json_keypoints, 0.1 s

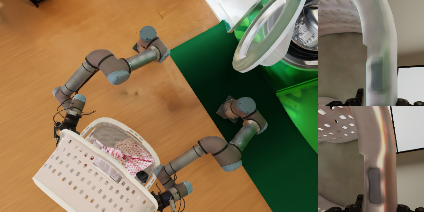R -896 -195 586, -72 55 43, -49 -84 26, 39. L -871 355 584, -80 -41 44, -34 91 23, 39. Camera -602 61 1700, 18 0 -98, 58 -81 10
{"right": {"points": [-809.5, -260.9, 534.6, -881.1, -170.1, 578.3, -910.0, -219.8, 593.7]}, "left": {"points": [-775.3, 404.2, 531.0, -881.0, 381.8, 591.0, -860.8, 328.2, 577.7]}}

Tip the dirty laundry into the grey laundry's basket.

{"right": {"points": [-776.2, -270.0, 613.8, -863.1, -194.5, 649.2, -873.6, -211.1, 653.0]}, "left": {"points": [-741.9, 390.7, 611.9, -847.9, 349.9, 652.1, -840.2, 331.5, 648.7]}}
